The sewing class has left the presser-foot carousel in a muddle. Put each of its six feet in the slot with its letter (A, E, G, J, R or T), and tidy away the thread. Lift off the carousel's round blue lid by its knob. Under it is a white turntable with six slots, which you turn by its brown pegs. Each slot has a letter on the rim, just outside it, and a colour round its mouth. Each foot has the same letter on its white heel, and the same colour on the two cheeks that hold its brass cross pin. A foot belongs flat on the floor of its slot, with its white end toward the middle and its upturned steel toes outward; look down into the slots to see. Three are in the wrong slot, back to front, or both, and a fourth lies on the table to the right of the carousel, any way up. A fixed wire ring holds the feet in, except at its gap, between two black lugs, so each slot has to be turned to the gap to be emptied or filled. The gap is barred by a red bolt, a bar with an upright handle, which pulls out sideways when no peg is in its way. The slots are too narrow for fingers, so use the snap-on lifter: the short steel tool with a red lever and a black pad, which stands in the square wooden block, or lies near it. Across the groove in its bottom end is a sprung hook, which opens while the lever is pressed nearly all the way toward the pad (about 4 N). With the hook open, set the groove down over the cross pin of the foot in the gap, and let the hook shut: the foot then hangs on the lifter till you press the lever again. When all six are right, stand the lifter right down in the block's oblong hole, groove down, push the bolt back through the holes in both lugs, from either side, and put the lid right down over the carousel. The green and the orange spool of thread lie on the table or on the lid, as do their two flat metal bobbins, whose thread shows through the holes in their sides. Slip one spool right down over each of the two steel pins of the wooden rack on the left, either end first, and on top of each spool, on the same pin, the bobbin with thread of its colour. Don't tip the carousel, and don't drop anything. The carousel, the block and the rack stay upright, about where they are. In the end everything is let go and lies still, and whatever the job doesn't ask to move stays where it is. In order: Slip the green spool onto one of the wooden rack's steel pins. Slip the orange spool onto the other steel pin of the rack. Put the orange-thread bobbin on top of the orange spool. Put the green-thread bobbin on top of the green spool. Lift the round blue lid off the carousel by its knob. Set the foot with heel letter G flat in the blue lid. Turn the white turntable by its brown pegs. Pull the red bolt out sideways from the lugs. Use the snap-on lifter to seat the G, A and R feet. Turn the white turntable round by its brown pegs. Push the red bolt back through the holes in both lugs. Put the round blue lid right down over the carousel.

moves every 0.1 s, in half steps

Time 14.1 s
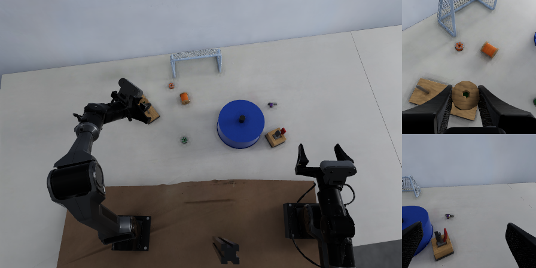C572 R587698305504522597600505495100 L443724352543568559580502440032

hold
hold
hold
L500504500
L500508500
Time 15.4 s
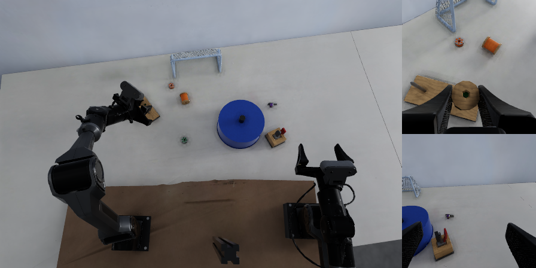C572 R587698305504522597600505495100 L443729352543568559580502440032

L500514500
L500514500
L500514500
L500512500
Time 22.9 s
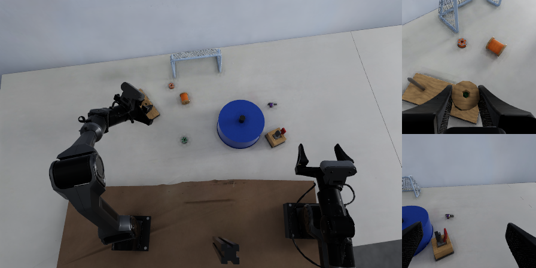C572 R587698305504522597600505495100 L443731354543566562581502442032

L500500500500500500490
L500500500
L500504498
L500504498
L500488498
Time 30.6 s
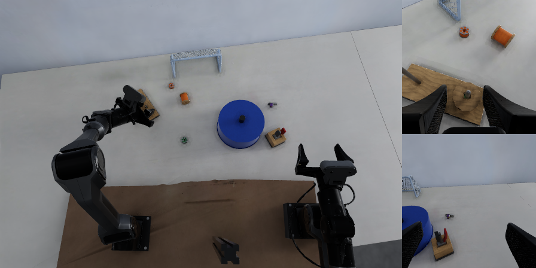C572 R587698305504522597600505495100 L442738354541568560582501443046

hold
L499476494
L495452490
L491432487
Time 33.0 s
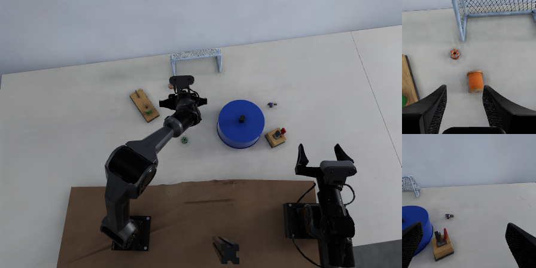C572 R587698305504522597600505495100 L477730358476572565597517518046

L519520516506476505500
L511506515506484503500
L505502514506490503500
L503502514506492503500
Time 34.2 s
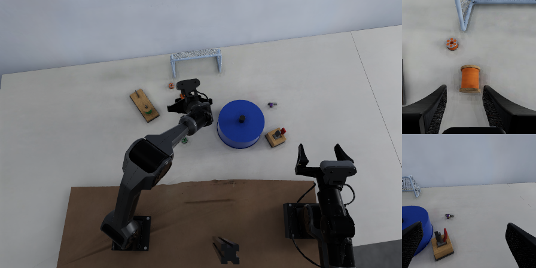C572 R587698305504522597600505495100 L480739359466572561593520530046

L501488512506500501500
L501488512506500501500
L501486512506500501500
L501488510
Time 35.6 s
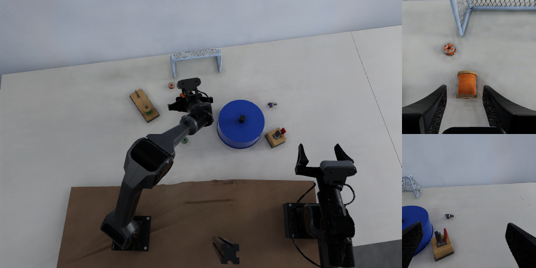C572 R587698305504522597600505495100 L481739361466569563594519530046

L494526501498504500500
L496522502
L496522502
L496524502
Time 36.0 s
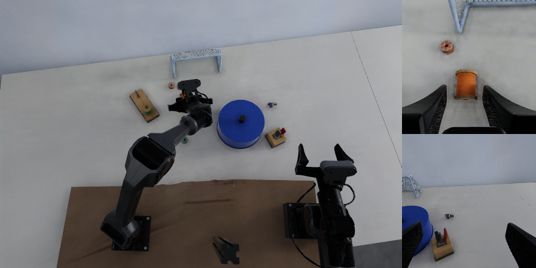C572 R587698305504522597600505495100 L480742362466569564594519528046

L496522502
L494520501
L494516499
L496510498
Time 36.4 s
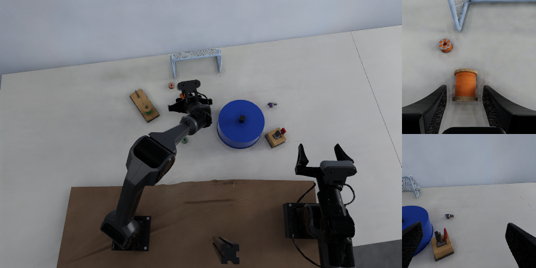C572 R587698305504522597600505495100 L480744362467569564594519528046

L496508498
L496508498
L496508498
L498508498
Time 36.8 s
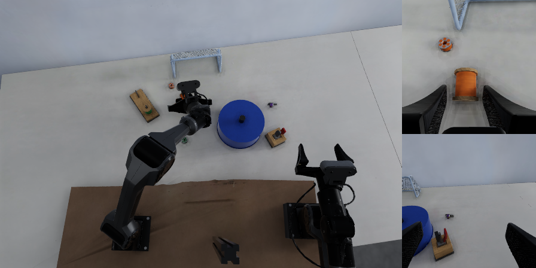C572 R587698305504522597600505495100 L480745362467570564594519528046

L498504498
hold
hold
hold
hold
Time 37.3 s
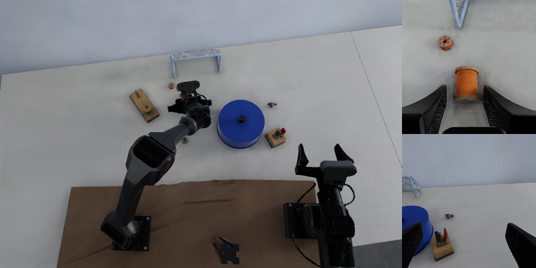C572 R587698305504522597600505495100 L480745362467570563594519528046

L500500500500500500475
L500500500500500500475
L500500500500500498486
L500500500500500500489
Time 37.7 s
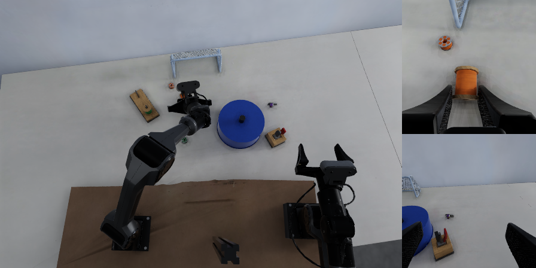C572 R587698305504522597600505495100 L480745362467570563594519528032

L500500500500500500489
L500500500500500500489
L500470500
L500440500
L500424500
L500416502
L500432502
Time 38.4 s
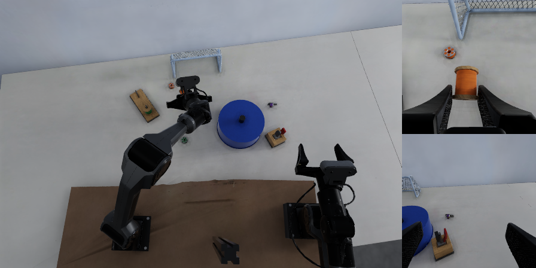C572 R587698305504522597600505495100 L480736362468570564594519527032

L500448500
L498468500488532527490
L500478500473568556490
L500482500465594577490
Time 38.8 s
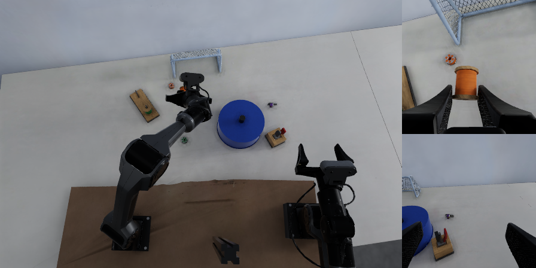C572 R587698305504522597600505495100 L479732363470570564593537503032

L500484502462602585490
L502484502462604587490
L500484502460606587490
L500484502460606587490
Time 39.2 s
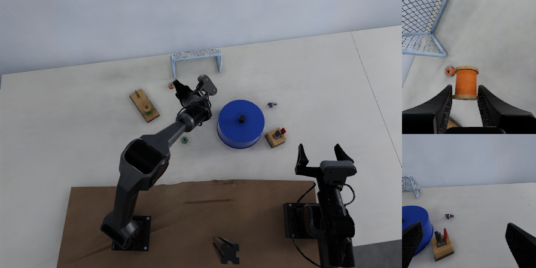C572 R587698305504522597600505495100 L478730365476572565549567444032

L502484502460606587490
L502484500460604585490
L502484500460604585490
L502486500460604585490
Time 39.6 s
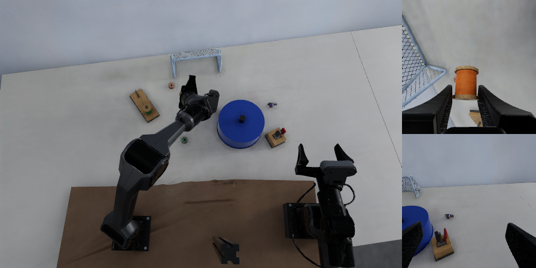C572 R587698305504522597600505495100 L480728367479576561473556422032

L502486500460606587490
L482472502472570562490
L462458503485534537490
L439446505494508520490
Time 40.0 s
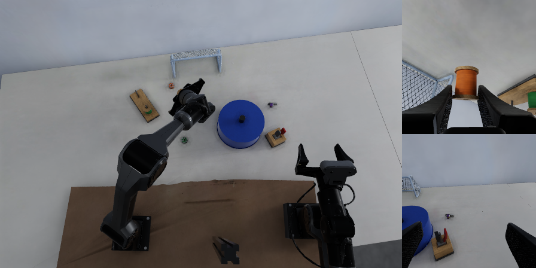C572 R587698305504522597600505495100 L479726369477578558430529434032

L425440505499500516490
L428448502497498516490
L422458499496498518490
L418462499496498520490
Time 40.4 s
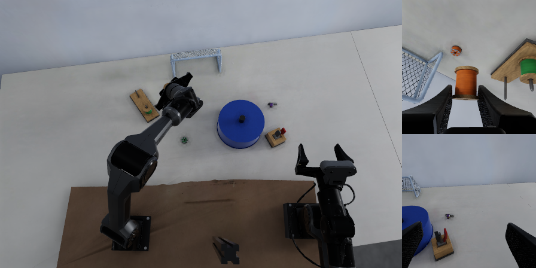C572 R587698305504522597600505495100 L467719370471577557429523433032

L420464499496498518490
L420464501496500520490
L415466503498500520490
L417468503498500520490
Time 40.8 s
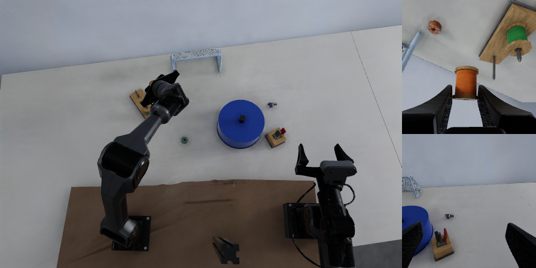C572 R587698305504522597600505495100 L455715371464575556428515432032

L419476503498498520490
L430482502498500518490
L440486503499500516490
L452488502499502512490
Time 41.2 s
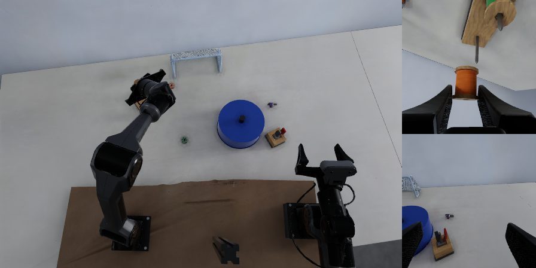C572 R587698305504522597600505495100 L443714371456572554429508430032

L464488503499502510490
L474494504499502508490
L482498504499502506490
L486502503
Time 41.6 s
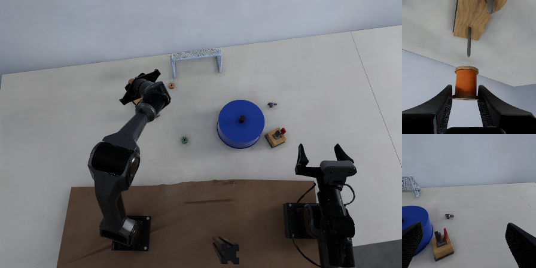C572 R587698305504522597600505495100 L439714372454571554428505431032

L488506501500502504490
L490506501
L494510501
L498512502
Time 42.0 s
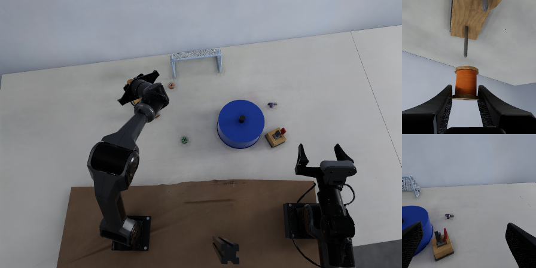C572 R587698305504522597600505495100 L437715372453570554427504432032

L500510502
L500508502
L500504500
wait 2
L502508500
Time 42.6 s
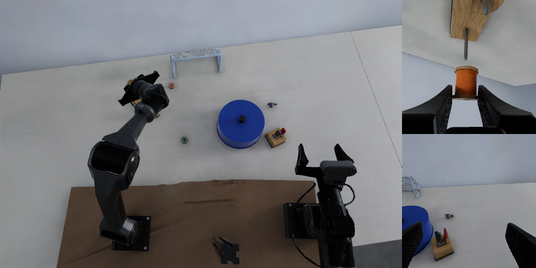C572 R587698305504522597600505495100 L437716372453570554427504432032

L502514500
L504518500498500498490
L504518500
L504512500
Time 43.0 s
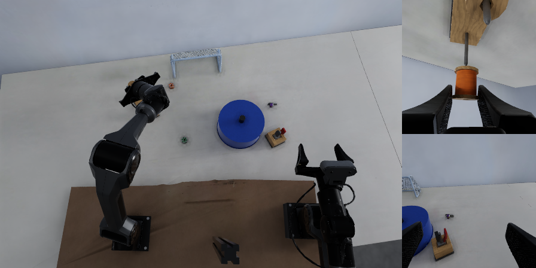C572 R587698305504522597600505495100 L438718372454570554427504432032

L502506500
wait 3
L502504500
L502508500
L500512498
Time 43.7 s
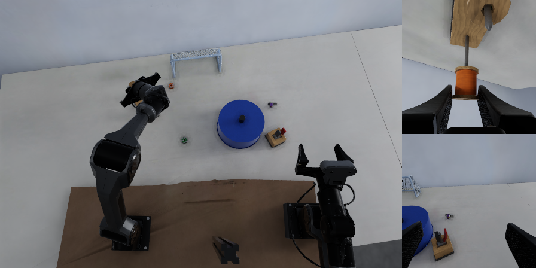C572 R587698305504522597600505495100 L438720372454571553427504431032

L500514498
L500516500
L500516500
L498518500498500498508
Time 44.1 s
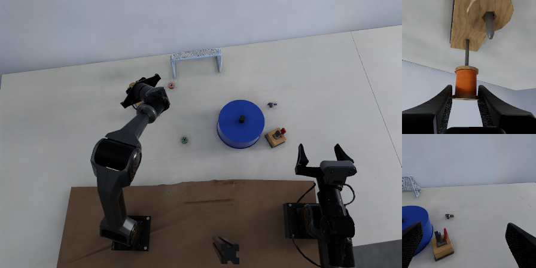C572 R587698305504522597600505495100 L438722372454571554427505432032

L498518498
L500518498
L500518498
L500518498
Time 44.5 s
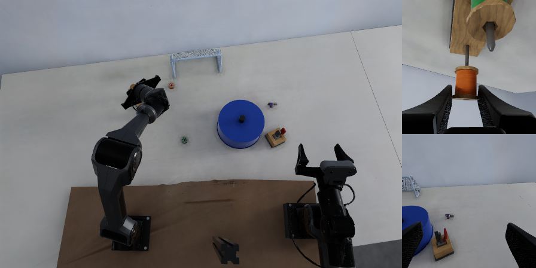C572 R587698305504522597600505495100 L438724372455571553427505432032

L498518498
L498518500
L498518500
L500518500
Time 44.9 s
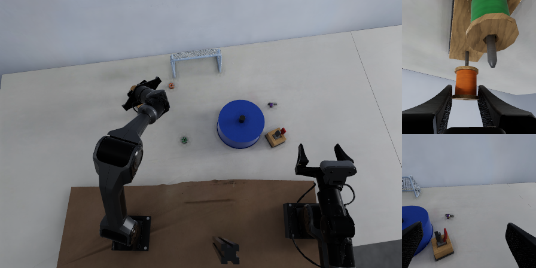C572 R587698305504522597600505495100 L438727372455572553427505431032

L500518500
L500516500
L498516500
L498516500
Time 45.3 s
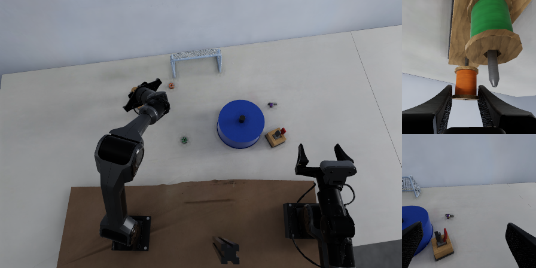C572 R587698305504522597600505495100 L438730372455572553427505432032

L500516500
L500516500
L500516500
L500514500
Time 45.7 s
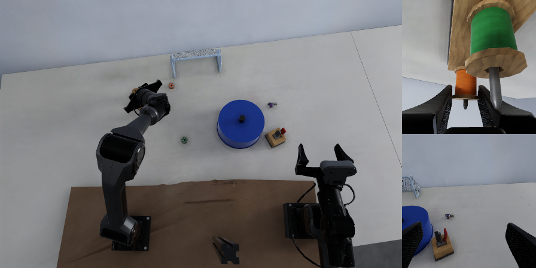C572 R587698305504522597600505495100 L438732372455572553427505432032

L500514500
L500510500
L498504500
hold
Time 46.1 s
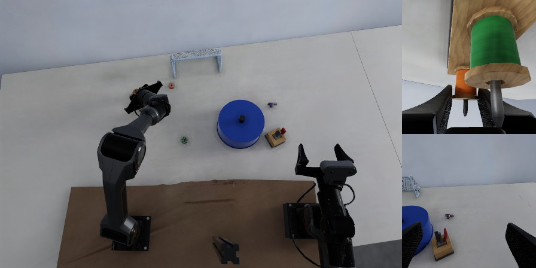C572 R587698305504522597600505495100 L438734372455572553427505431032

hold
hold
L500500500502500500515
L500500500502500500515
L500500500500500500509
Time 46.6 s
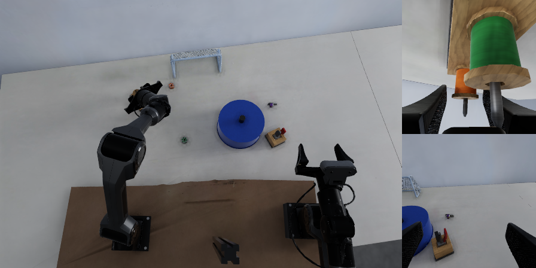C572 R587698305504522597600505495100 L438734372455571554427505432046

hold
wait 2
L505476494
L509454491
L511434487
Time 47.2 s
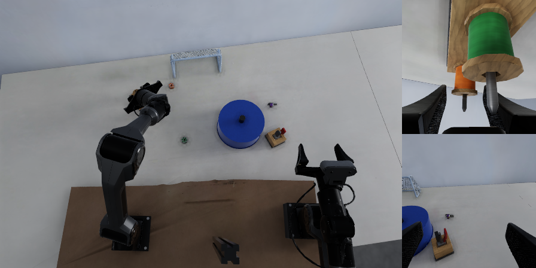C572 R587698305504522597600505495100 L438731371455572553427505432047

L511420485
L519436494505488488500
L524456504506476474500
L525472508505470466500
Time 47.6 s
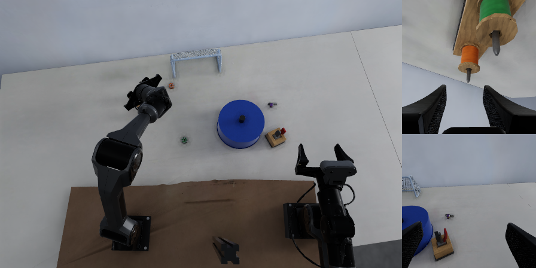C572 R587698305504522597600505495100 L440722372457574551433512427047

L525480508505466464500
L524490506503466464500
L522498506501466464500
L522502506501466462500
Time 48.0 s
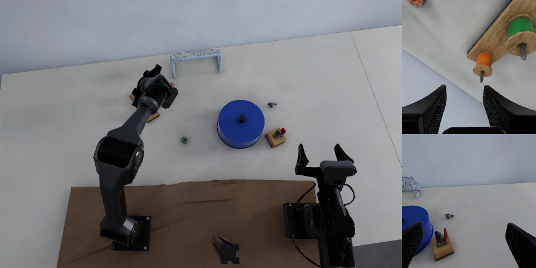C572 R587698305504522597600505495100 L443720374464581547451526417047

L522502506501464462500
L521502508503464462500
L523504508503464462500
L523504508504464460500
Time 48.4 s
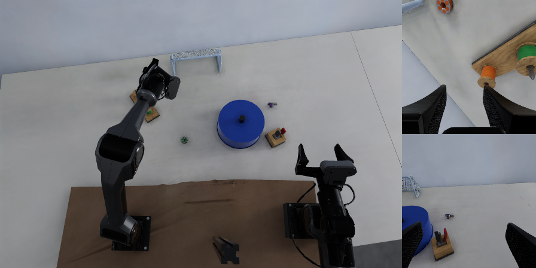C572 R587698305504522597600505495100 L445720376472586542473535410047

L525506508504462460500
L525506508504462460500
L527506508504462460500
L527506510504464460500
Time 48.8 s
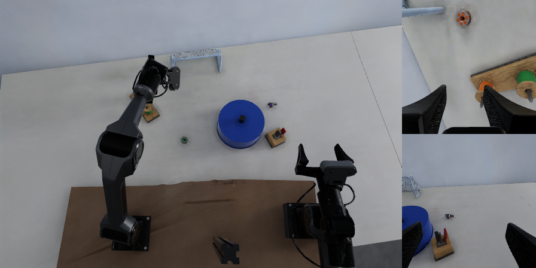C572 R587698305504522597600505495100 L447722377481590539499539408047

L527506510504464460500
L527504512506464460500
L529504513506464460500
L529504513506464460496
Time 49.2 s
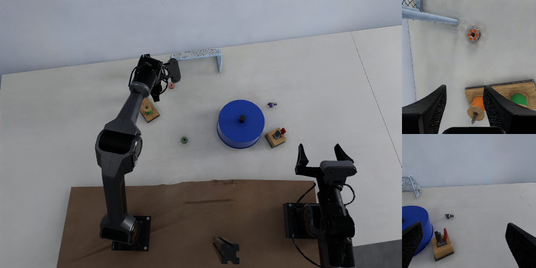C572 R587698305504522597600505495100 L450724377492592538525539411046

L531504517506464458500
L530504519508464459500
L530504521508462459500
L532504521508462459500
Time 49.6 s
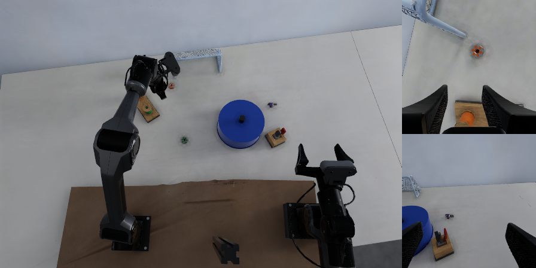C572 R587698305504522597600505495100 L453726378503592540549533419044

L532506521508464459500
L530510519508464459500
L530514519508464459500
L530516519506464458500
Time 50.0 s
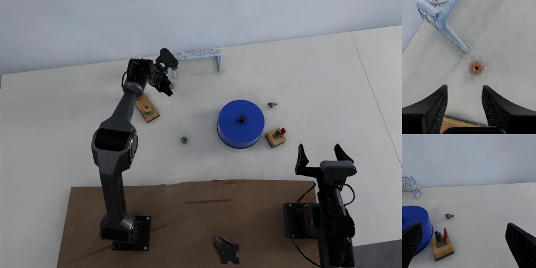C572 R587698305504522597600505495100 L456729380513589544569524432044

L530514519506462458500
L528514519506462458500
L526516518507464461500
L521510516507474470500
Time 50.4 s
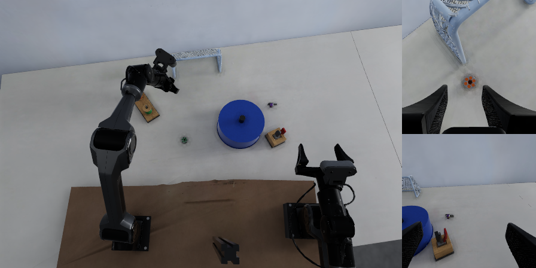C572 R587698305504522597600505495100 L460733381521584549584510447044

L515510513506482480500
L511508513503486486500
L509510511503488488500
L507512509503490488500
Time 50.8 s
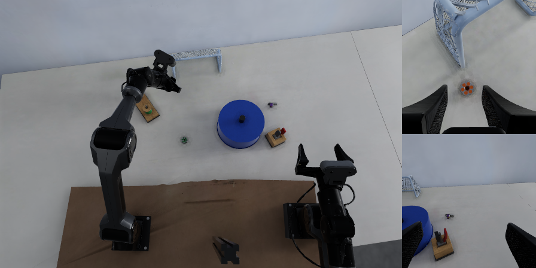C572 R587698305504522597600505495100 L461736382523582552588505452044

L507512509503492490500
L505512508503494494500
L503508508
L503504506
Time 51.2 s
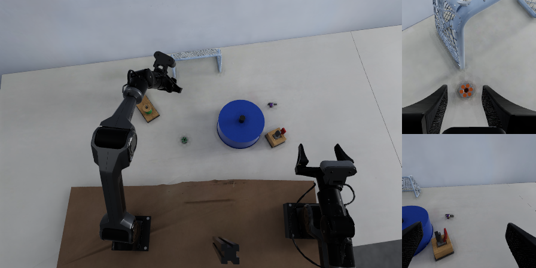C572 R587698305504522597600505495100 L462738382524582553589503455044

L502500504
L502498504
L502498504
L502496504
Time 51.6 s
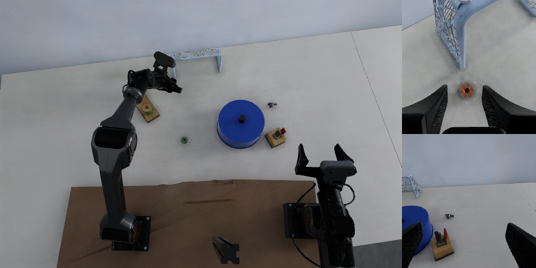C572 R587698305504522597600505495100 L462738382524582553589503455044

L502496504
hold
hold
hold
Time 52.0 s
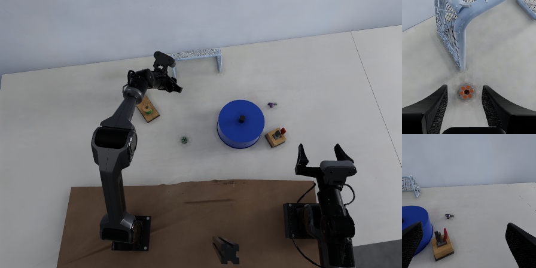C572 R587698305504522597600505495100 L462738382524581553590503456044

L504512502
L506522503
L504528502498502500500
L506530501
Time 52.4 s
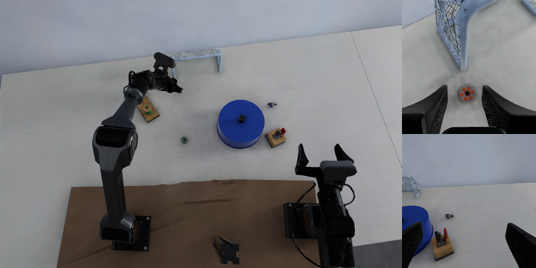C572 R587698305504522597600505495100 L462741383524581553590502456044

L506520501
L504514502
L504512504
L505512507
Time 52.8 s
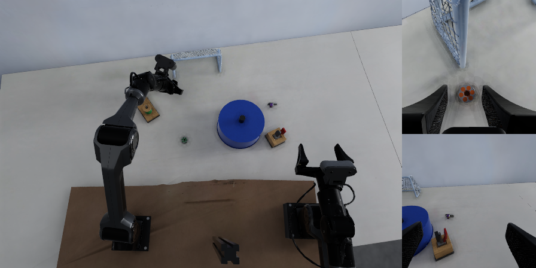C572 R587698305504522597600505495100 L462744383524582553590502456044

L506514505
L506512505
L506506505
L506500503
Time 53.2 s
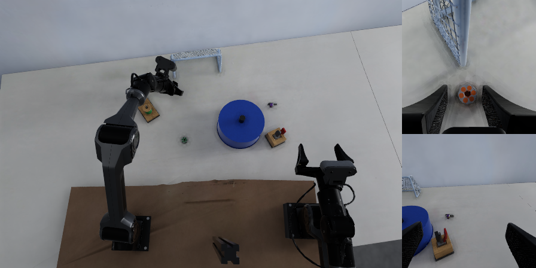C572 R587698305504522597600505495100 L462747383524582552590502456044

L506496505
L506496505
L506496503
L506498503
L504498500
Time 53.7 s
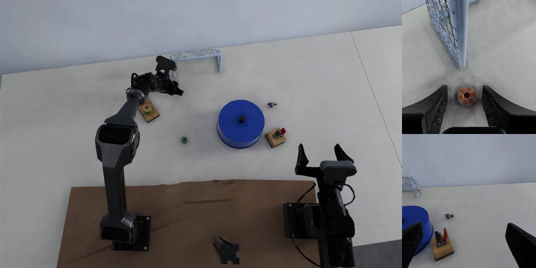C572 R587698305504522597600505495100 L463746383524582553590502456044

hold
hold
hold
L500500500500500500468
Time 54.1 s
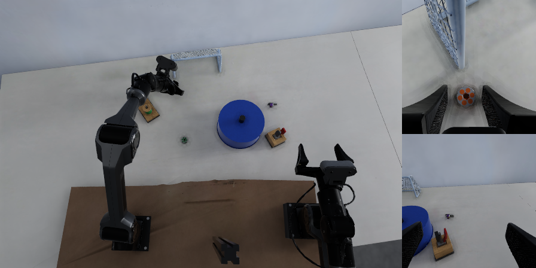C572 R587698305504522597600505495100 L463746383524581553589502455037

L500500500500500500468
L500500500500500500482
L500500500500500500490
L500500500500500500490
L500500500500500500490
L500482500
L500466500
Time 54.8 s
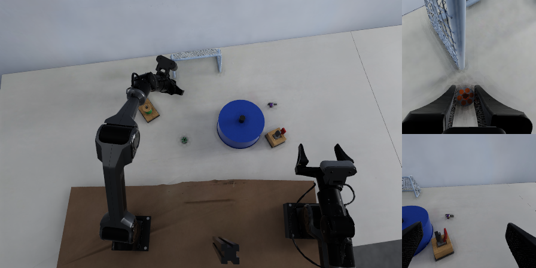C572 R587698305504522597600505495100 L463746384525581553589502455023

L483438490500506500490
L466412481500512502490
L436404470500520502490
L415406464502524502490
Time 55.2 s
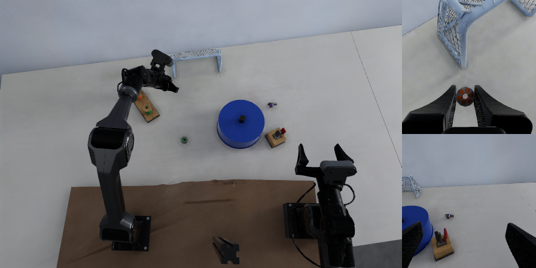C572 R587698305504522597600505495100 L458733382528581551585503448023

L411426460500526500490
L419442459498526500490
L433458458498526500490
L439468461498524500490
